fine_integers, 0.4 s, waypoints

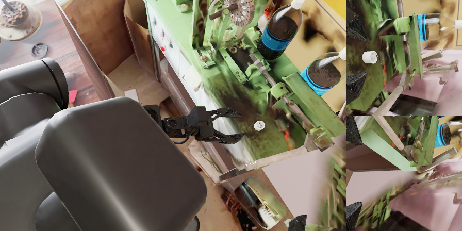R 370 -340 281, 77 20 -61, 25 -97 0, 95. L 431 -18 189, 83 -52 -22, -53 -85 0, 56. Camera 108 -55 957, 20 25 -95, 78 -62 0
36980,-34002,28085,-26940,-3447,-13299,9460,43150,-1768,18907,21289,-6056,17079,5597

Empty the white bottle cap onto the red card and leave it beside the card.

36980,-34002,28085,-26940,-3447,-13299,9460,43119,-2067,18444,21258,-6094,17085,5546
